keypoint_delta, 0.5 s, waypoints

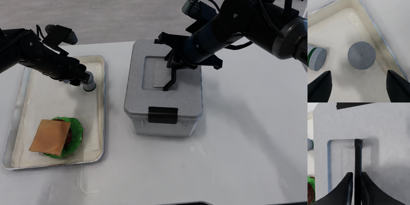R 49 430 381, -44 85 29, 88 48 -6, 7. L -214 512 411, 18 90 40, 92 -2 -39, 61. Camera 609, 0 85 53, 100 0 0

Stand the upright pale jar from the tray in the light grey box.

R499447498508504499495497499 L500501500504499500496498504
